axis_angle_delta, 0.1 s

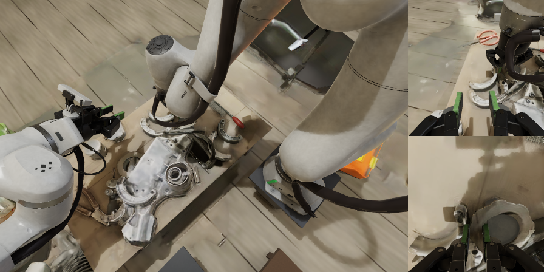R 438 -156 51, 0 0 -100, -96 -27 0, 22. L 490 23 212, 22 -79 -58, -96 -28 1, 42. Camera 76 42 767, 28 -27 -92, -69 -72 0

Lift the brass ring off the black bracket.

right position: 0.3 0.6 2.6; rotation: -0.12 0.52 0.84 0.9; gripper: 0.0
left position: 0.0 0.0 0.0; rotation: -1.00 -0.06 -0.03 0.1
